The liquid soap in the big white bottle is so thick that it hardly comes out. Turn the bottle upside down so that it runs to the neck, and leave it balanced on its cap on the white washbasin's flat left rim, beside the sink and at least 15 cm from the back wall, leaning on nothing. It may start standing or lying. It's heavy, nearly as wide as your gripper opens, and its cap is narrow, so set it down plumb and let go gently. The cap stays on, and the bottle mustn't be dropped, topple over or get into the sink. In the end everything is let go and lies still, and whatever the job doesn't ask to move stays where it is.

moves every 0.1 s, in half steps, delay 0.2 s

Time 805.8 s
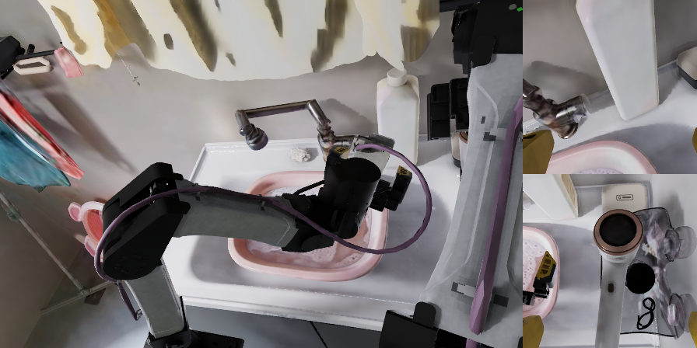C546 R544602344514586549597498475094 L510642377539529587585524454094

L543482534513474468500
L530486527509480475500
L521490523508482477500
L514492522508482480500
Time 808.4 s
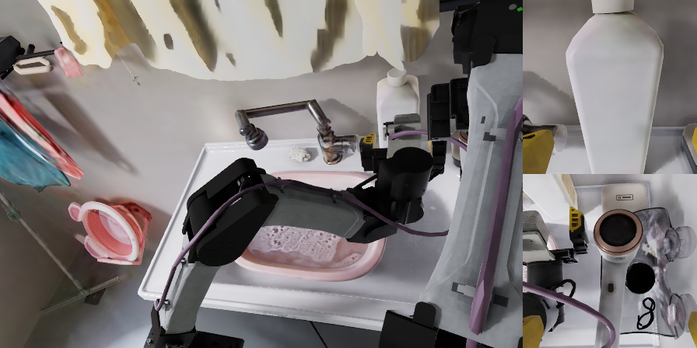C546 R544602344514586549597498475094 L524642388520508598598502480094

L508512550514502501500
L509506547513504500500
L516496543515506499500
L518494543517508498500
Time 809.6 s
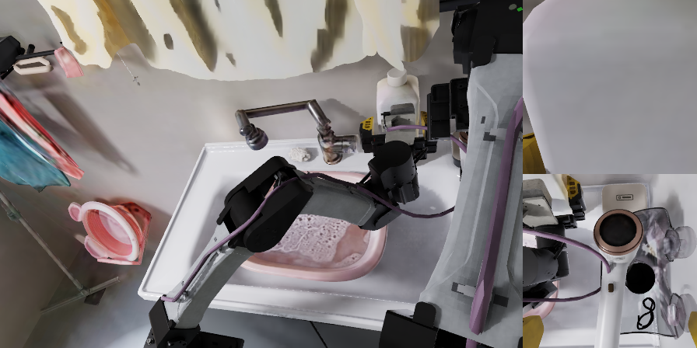C546 R544602344514586549597498475094 L526647408517492598599501483094

L514500513508506502500
L510504515507506505500
L510502515506506503500
L509500513506506503500
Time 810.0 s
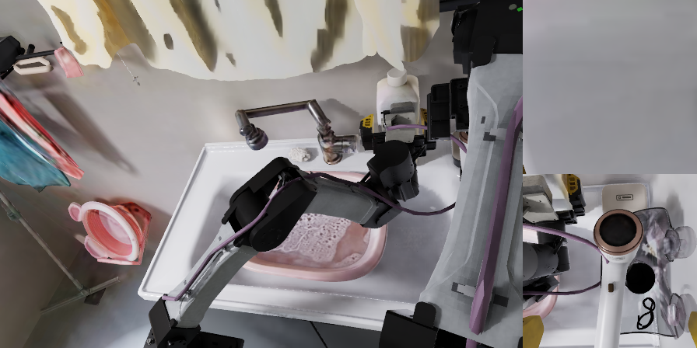C546 R544602344514586549597498475094 L526648411517489598599500483094

L510500506505506504500
L510500502503506505500
L510500497503506505500
L510500497503506505500
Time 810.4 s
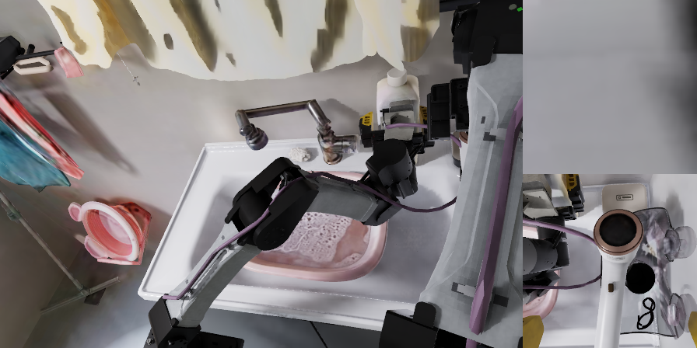C546 R544602344514586549597498475094 L526648413517487598599500483094

L510500497502506504500
L510500497502506504500
L508502498502506504500
L505502497
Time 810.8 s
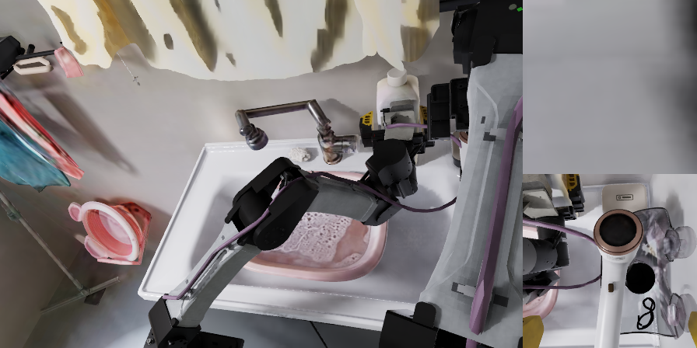C546 R544602344514586549597498475094 L527648413518487597598501482094

L504502498
hold
hold
L500504500
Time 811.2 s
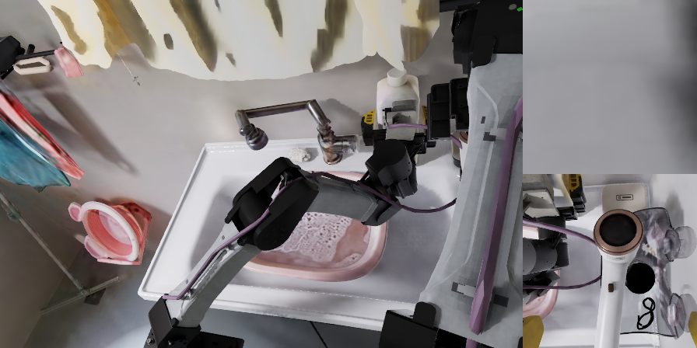C546 R544602344514586549597498475094 L528647413520486597598502480094

hold
hold
hold
hold
hold
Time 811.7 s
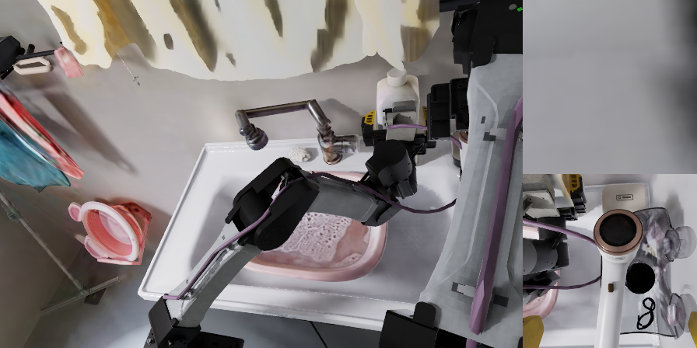C546 R544602344514586549597498475094 L528648413520486597598503480094

L498500501500498500460
L498500501500498500460
L500500500500500500460
L500500500500500500460
L500500500500500500460
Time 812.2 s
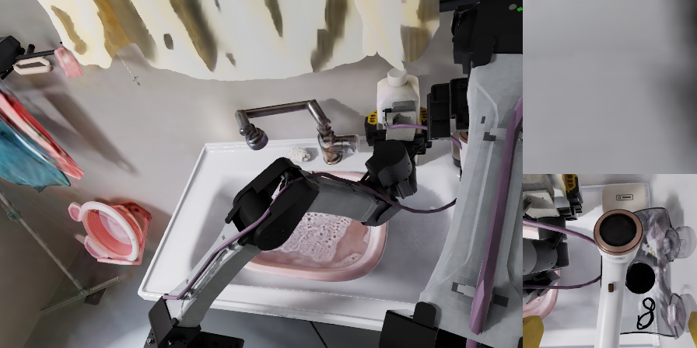C546 R544602344514586549597498475094 L528648413520486597598503480080

L498454492
L496406484
L492394459493504504490
L484384436487508505490
L482374419485512501490
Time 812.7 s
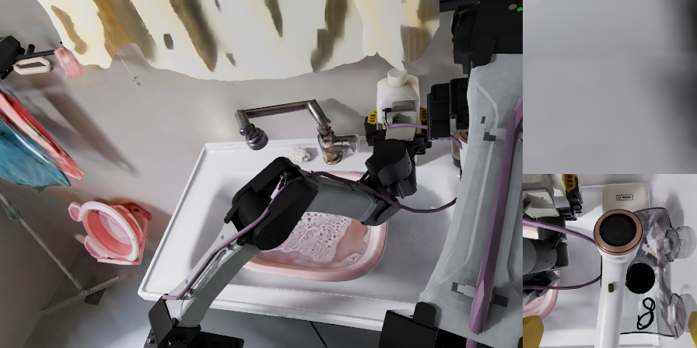C546 R544602344514586549597498475094 L527648412521488597598505479080

L492376434493510490490
L499376455502506478490
L492372450502504474490
L478364433498504471490
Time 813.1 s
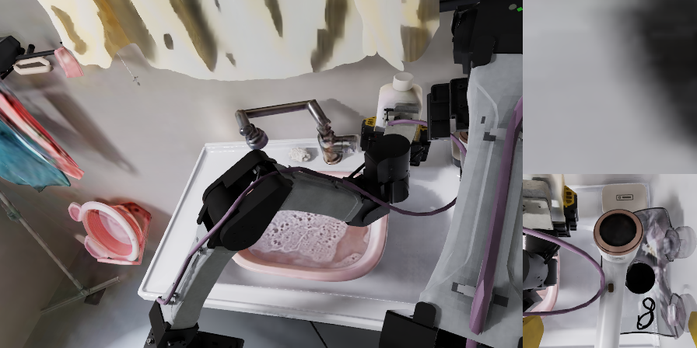C546 R544602344514586549597498475094 L525647403527505596595517473080

L478364437500504470490
L479360427500504470490
L486362453505500466490
L484364470508498464490
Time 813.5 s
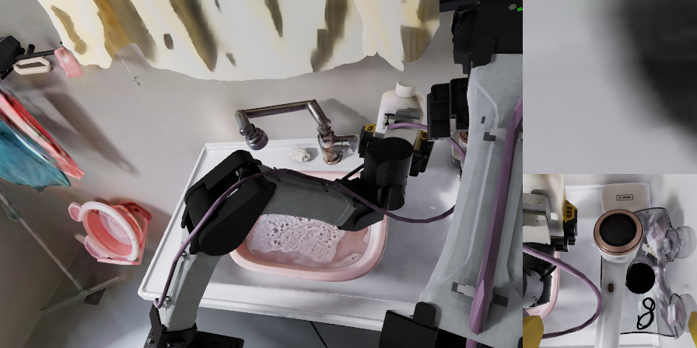C546 R544602344514586549597498475094 L524646396530513594593520468080

L478362458505498463490
L477362465507496462490
L469360442502498465490
L481364456505496463490
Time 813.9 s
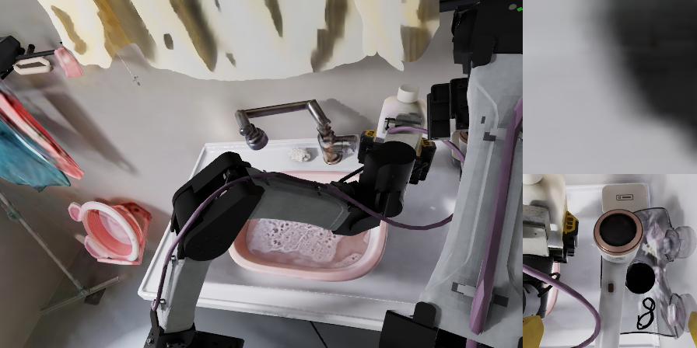C546 R544602344514586549597498475094 L522645390532518593591520465080

L472362443502498465490
L477364460505496463490
L477364474509494461490
L467362468504492460490
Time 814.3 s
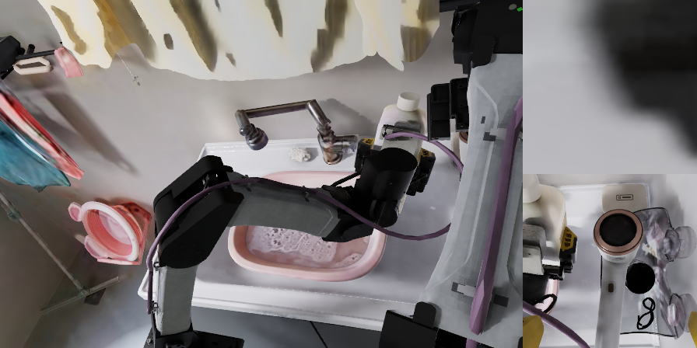C546 R544602344514586549597498475094 L520644382535524591590520460080

L471362475506492456490
L456360455501494459490
L471360466504492457490
L480360479508492455490
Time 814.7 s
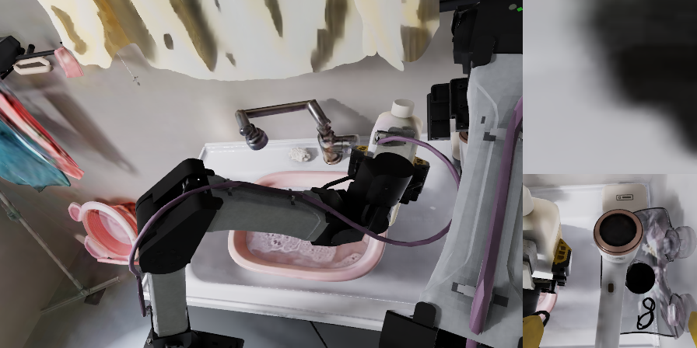C546 R544602344514586549597498475094 L516643377535529589589520459080

L473362471506492456490
L449364464498490454490
L452364469501490454490
L470362482506490452490
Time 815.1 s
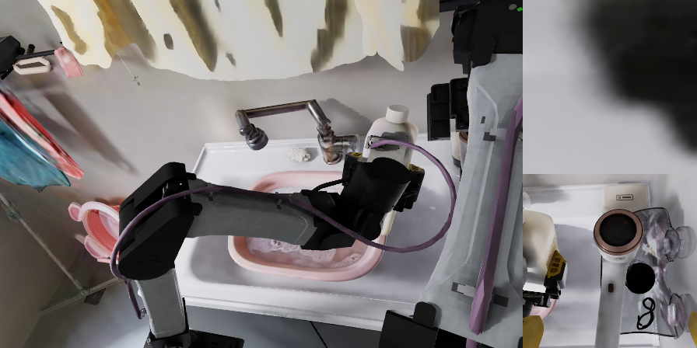C546 R544602344514586549597498475094 L512642372535534587589518457080

L465366485502490449490
L445376473494490451490
L447380476496490454490
L439374478495486448490
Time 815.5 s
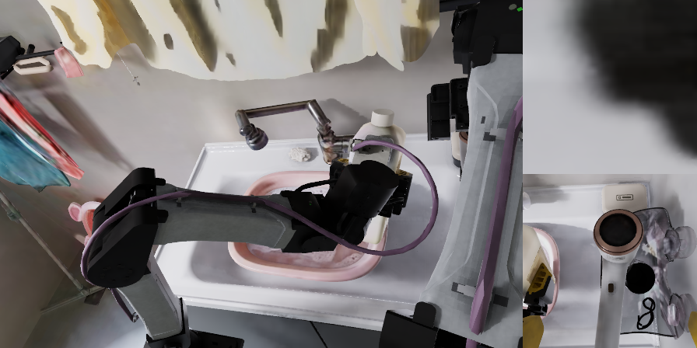C546 R544602344514586549597498475094 L506639368536539585589512457080

L434378483492484443490
L424386484488482443490
L414390491484480440490
L413392498484478436490
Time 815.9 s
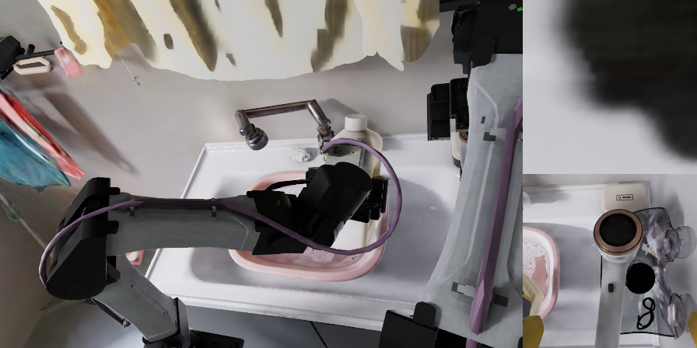C546 R544602344514586549597498475094 L496636363536545582591502459080

L430400505489480440490
L426404514486476439490
L428406518484476436490
L445408516490480442490
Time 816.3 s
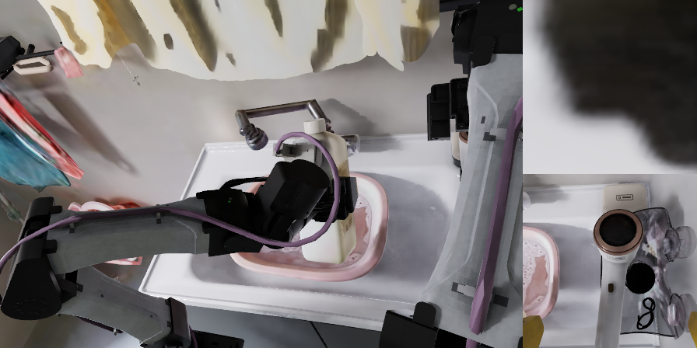C546 R544602344514586549597498475094 L483632360537552577593485465080

L442406519491480439490
L443406521489480436490
L433410524484478431490
L430408526483476430490
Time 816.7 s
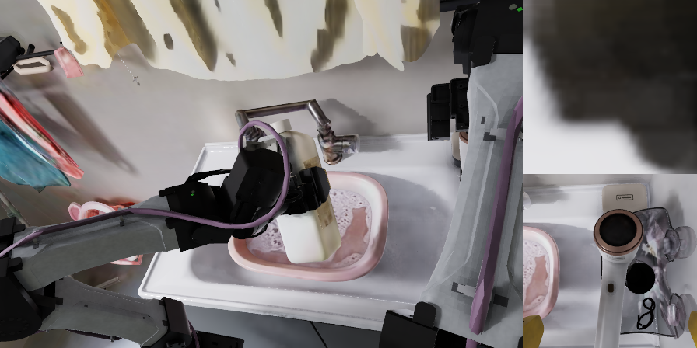C546 R544602344514586549597498475094 L472630362537558573592469477080

L438408524485478429490
L446410522485480429490
L452412521486482431490
L454412520488482430490
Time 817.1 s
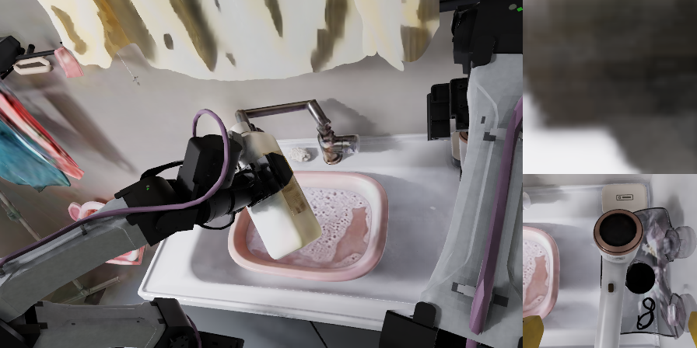C546 R544602344514586549597498475094 L458629366538563568587450498080

L459410517490484430490
L464406517494486429490
L470404516497486429490
L472404515497488431490
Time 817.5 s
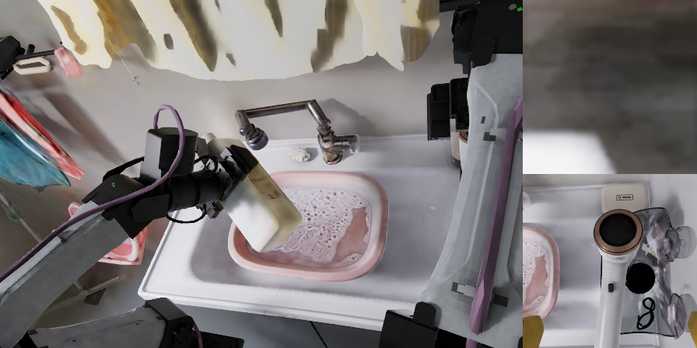C546 R544602344514586549597498475094 L445629369540568561574437523080

L476404515501490434490
L478402514502492436490
L481400515505492436490
L483400518506494438490
